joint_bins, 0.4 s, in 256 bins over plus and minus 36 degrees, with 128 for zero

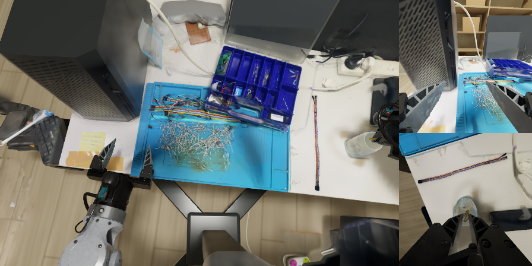R joints 57 -24 -81 -105 37 34 53, 338 -375 100, 1 -1 -100, 94 -34 1, 10. L joints 156 -71 -110 -141 -25 3 -6, 298 250 135, 95 -14 -27, -14 -99 1, 83. Camera 167 90 743, 27 -1 -96, 2 -100 1

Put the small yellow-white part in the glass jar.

124 129 129 128 128 128 124 76 128 128 128 128 128 128 128 255
